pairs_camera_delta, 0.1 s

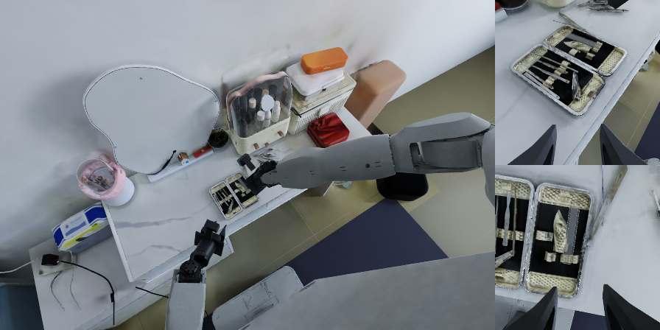R 26 68 935, -23 21 95, 74 -60 31, 38. L -100 221 884, 33 -48 81, 92 34 -18, 37. Base. Head -28 62. Camera 966, 0 -46 -89

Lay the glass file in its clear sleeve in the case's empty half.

R: position x=-2 y=+3 z=-6 rotation rx=+0.2 ry=-1.3 rz=-0.2 grip=+2 | L: position x=+0 y=+1 z=-5 grip=+3 | base forward=+0 left=+0 turn_left=+0.0
